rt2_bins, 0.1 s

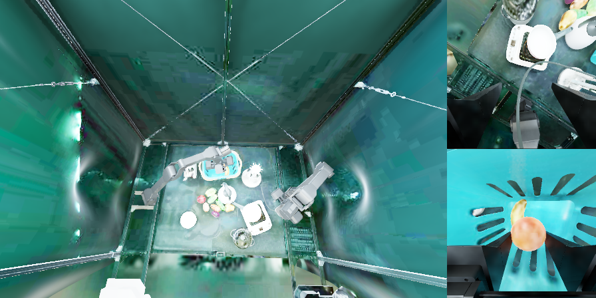R -208 12 80, 2 25 -97, 9 -97 -25, 49. L 95 333 216, 6 -17 -98, -83 -56 4, 86. Camera 234 -13 1262, -44 3 -90, 2 100 2

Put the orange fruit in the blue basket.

0 128 128 125 126 128 129 138 128 128 128 128 128 128 0
